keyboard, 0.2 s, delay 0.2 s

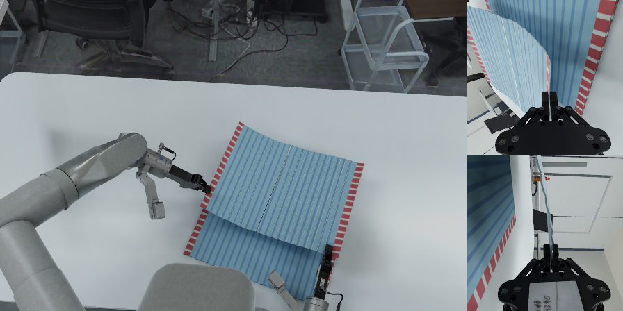R 260 1096 312, 31 1 95, -3 -100 2, 2. L -65 1085 479, 77 62 -15, -59 78 23, 2. Camera 1176, 1 88 48, 100 -1 0

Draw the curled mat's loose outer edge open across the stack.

R> d3 s1 x2 L> x2
